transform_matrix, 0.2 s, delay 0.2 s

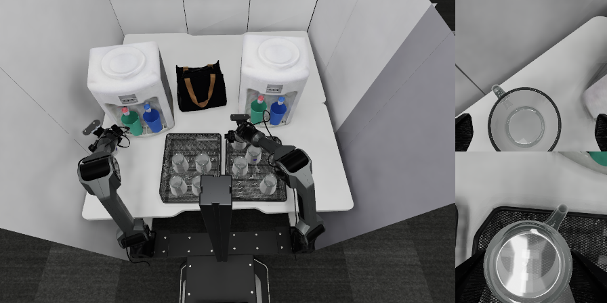R 443 -86 95, 43 2 -90, 2 -100 -1, 60. L 429 521 113, 43 49 -76, 77 -63 3, 99. Camera -162 -4 1091, 47 -2 -88, -3 -100 1
right matrix: 0.904 0.018 0.427 0.443 0.010 -1.000 0.021 -0.086 0.428 -0.015 -0.904 0.095; gripper: 0.060
left matrix: 0.464 0.772 0.434 0.429 0.597 -0.635 0.491 0.521 0.655 0.031 -0.755 0.113; gripper: 0.099

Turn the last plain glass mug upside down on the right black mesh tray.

right matrix: 0.904 -0.014 0.428 0.444 -0.015 -1.000 0.000 -0.095 0.428 -0.006 -0.904 0.097; gripper: 0.050
left matrix: 0.474 0.786 0.396 0.421 0.600 -0.618 0.508 0.524 0.644 -0.003 -0.765 0.105; gripper: 0.100
